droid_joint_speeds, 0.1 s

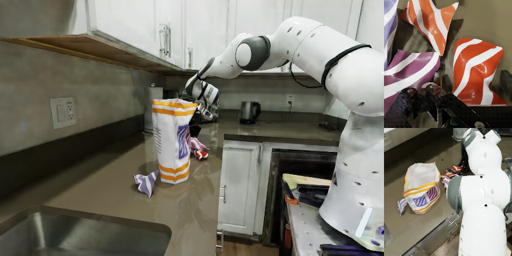R joints -33 55 -11 -71 44 110 61, 624 -366 23, 24 47 -85, 86 -51 -4, 74. Camera 236 538 309, 35 -91 -21, -93 -36 2

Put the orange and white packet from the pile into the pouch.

[0.00, 0.01, 0.01, 0.01, -0.01, 0.00, 0.01, 0.15]
